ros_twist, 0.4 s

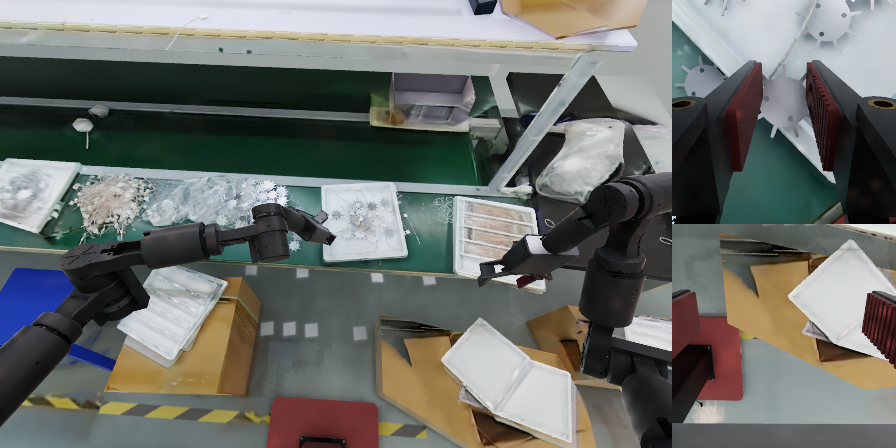R 441 -432 137, 0 0 -100, 2 -100 0, 86. L 599 5 50, 36 -29 -89, -62 -79 0, 25. Camera 164 -44 862, 50 3 -86, 6 -100 0

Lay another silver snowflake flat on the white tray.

right_twist: {linear: {x: 0.000, y: 0.000, z: 0.000}, angular: {x: 0.00, y: 0.00, z: 0.00}}
right_gripper: {position: 0.086}
left_twist: {linear: {x: -0.026, y: -0.062, z: -0.038}, angular: {x: -0.04, y: -0.05, z: -0.01}}
left_gripper: {position: 0.000}
